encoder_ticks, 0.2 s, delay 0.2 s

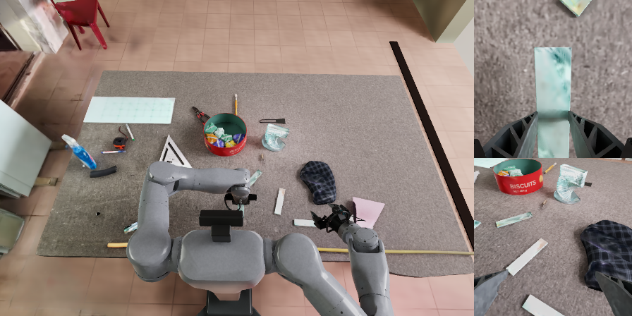R joints 6 49 -34 -120 50 8 35, 249 -389 207, 73 33 -59, 40 -92 -2, 82. L joints 17 -79 17 -89 -160 6 70, 314 -58 58, 0 -1 -100, 0 -100 1, 27. Camera -151 -35 1303, 50 0 -86, 1 -100 1
2114,2608,1666,678,2614,2134,2445,82,2244,1149,2243,1036,225,2118,2839,27

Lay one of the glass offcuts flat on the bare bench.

2114,2608,1666,678,2614,2134,2445,82,2270,1131,2260,1060,249,2115,2820,15
